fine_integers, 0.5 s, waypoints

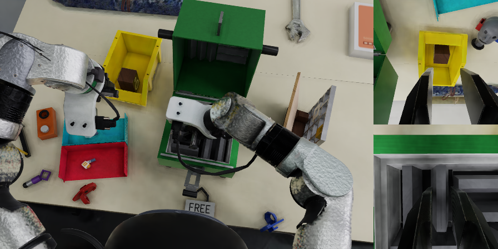R 323 22 72, 5 51 -86, 100 -10 0, 14. L 347 190 191, 33 1 -94, 1 100 1, 24. Camera 81 -3 683, 40 4 -92, 11 -99 0
32273,2178,7153,-20240,-18303,-5513,1379,34736,18968,19069,176,28000,126,2448

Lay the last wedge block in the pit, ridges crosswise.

32043,2250,7040,-20192,-18333,-5373,2879,34737,18960,19068,176,28010,128,2454
